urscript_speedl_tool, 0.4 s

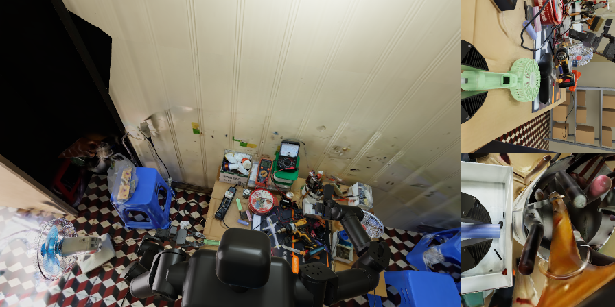R 544 1384 533, 6 91 41, 99 0 -14, 18. L -114 1410 342, 97 21 -10, -10 0 -99, 25. Camera 1435, 2 84 55, 100 -3 0

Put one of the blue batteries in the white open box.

speedl(in_tool([-0.009, 0.000, 0.020, 0.00, 0.00, 0.00]), a=5) # right
rq_move(255) # right
speedl(in_tool([0.000, 0.000, 0.000, 0.00, 0.00, 0.00]), a=5) # left
rq_move(255) # left
